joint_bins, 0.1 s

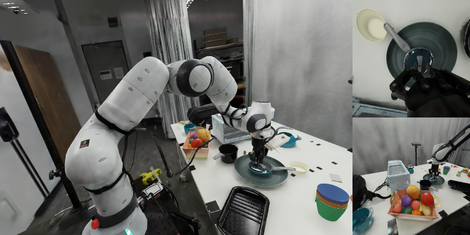R joints -4 51 2 -90 -1 140 -90, 683 -30 57, -3 1 -100, -100 3 3, 37. Camera 52 -434 607, 41 86 -31, 86 -48 -17

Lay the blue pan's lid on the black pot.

128 128 128 128 128 128 128 107
